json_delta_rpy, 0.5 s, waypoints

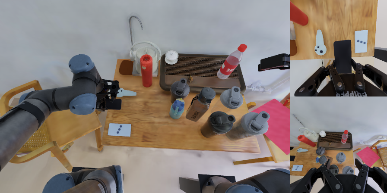R 370 -355 422, 47 0 -88, 3 -100 2, 87. L 382 243 100, -1 0 -100, -100 1 1, 60. Camera 81 -1 769, 46 6 -88, 5 -100 -4

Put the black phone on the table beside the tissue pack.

{"left": {"position": {"x": 0.6, "y": -49.1, "z": -43.1}, "grip": 0.23}}
